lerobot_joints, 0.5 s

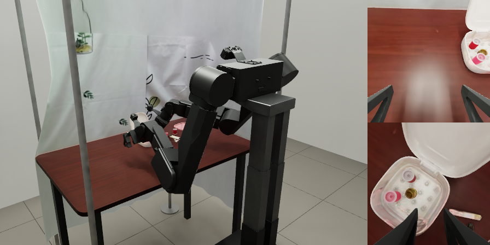R joints -39 -5 32 -65 -16 3 69, 566 45 64, 44 29 -85, 56 -83 1, 35. L joints 7 -18 -10 106 15 14 -60, 465 245 85, 76 0 -64, 0 -100 0, 97. Camera -768 982 699, 72 -61 -34, -65 -76 0
{"right_j1.pos": -39.0, "right_j2.pos": -4.6, "right_j3.pos": 32.3, "right_j4.pos": -64.9, "right_j5.pos": -16.5, "right_j6.pos": 2.8, "right_j7.pos": 68.9, "right_grip.pos": 35, "left_j1.pos": 7.2, "left_j2.pos": -17.7, "left_j3.pos": -10.2, "left_j4.pos": 106.2, "left_j5.pos": 14.8, "left_j6.pos": 14.2, "left_j7.pos": -60.1, "left_grip.pos": 97}

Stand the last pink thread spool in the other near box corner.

{"right_j1.pos": -34.1, "right_j2.pos": -3.0, "right_j3.pos": 24.9, "right_j4.pos": -71.1, "right_j5.pos": -10.6, "right_j6.pos": -4.3, "right_j7.pos": 71.6, "right_grip.pos": 36, "left_j1.pos": 7.2, "left_j2.pos": -17.7, "left_j3.pos": -10.2, "left_j4.pos": 106.2, "left_j5.pos": 14.8, "left_j6.pos": 14.2, "left_j7.pos": -60.1, "left_grip.pos": 100}
